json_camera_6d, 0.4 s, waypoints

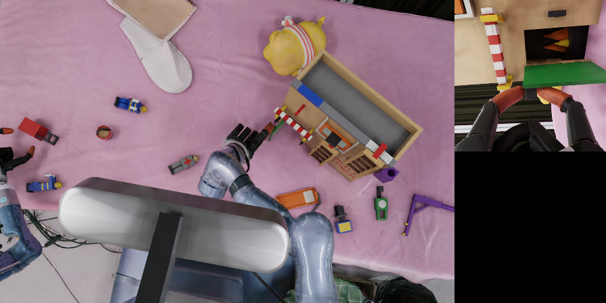R 110 -63 1041, 65 -75 15, -6 15 99, 14, tips 28 107 108, 23 120 137, 4 69 73, -14 77 67, -32 79 67. L -540 -28 1090, 48 -61 63, -80 -60 2, 62, tips -17 83 130, -4 137 152, 7 71 81, 25 77 72, 45 80 77. Camera 1111, 0 -18 -98
{"right": {"position": [0.110, -0.063, 1.041], "rotation": [0.758, 0.650, -0.049, -0.062, 0.147, 0.987], "gripper": 0.014, "thumb": [0.028, 0.107, 0.108], "index": [0.023, 0.120, 0.137], "middle": [0.004, 0.069, 0.073], "ring": [-0.014, 0.077, 0.067], "little": [-0.032, 0.079, 0.067]}, "left": {"position": [-0.540, -0.028, 1.090], "rotation": [-0.371, 0.515, 0.773, -0.797, -0.604, 0.020], "gripper": 0.062, "thumb": [-0.017, 0.083, 0.130], "index": [-0.004, 0.137, 0.152], "middle": [0.007, 0.071, 0.081], "ring": [0.025, 0.077, 0.072], "little": [0.045, 0.080, 0.077]}}

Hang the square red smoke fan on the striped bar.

{"right": {"position": [0.103, -0.074, 1.043], "rotation": [0.746, 0.666, -0.026, -0.082, 0.130, 0.988], "gripper": 0.009, "thumb": [0.028, 0.107, 0.109], "index": [0.023, 0.120, 0.137], "middle": [0.004, 0.069, 0.073], "ring": [-0.014, 0.077, 0.067], "little": [-0.032, 0.079, 0.067]}, "left": {"position": [-0.540, -0.028, 1.090], "rotation": [-0.370, 0.515, 0.773, -0.797, -0.603, 0.021], "gripper": 0.068, "thumb": [-0.017, 0.083, 0.130], "index": [-0.003, 0.136, 0.152], "middle": [0.007, 0.071, 0.081], "ring": [0.025, 0.077, 0.072], "little": [0.045, 0.080, 0.077]}}
